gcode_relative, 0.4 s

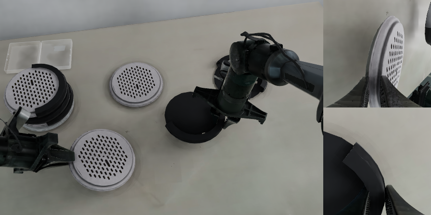R 321 -225 66, -5 8 -100, -55 -84 -4, 19. L 278 138 88, 4 -73 -68, 0 -68 73, 14. Camera 7 -28 709, 50 -8 -86, -16 -99 0

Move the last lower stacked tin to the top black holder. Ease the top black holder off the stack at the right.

T1 G91 G1 X-5.7 Y2.9 Z-1.2 A-0.1 B0.1 C16.6 S0.0
T2 G91 G1 X3.1 Y-13.3 Z-1.4 A-0.5 B0.0 C-2.1 S0.0
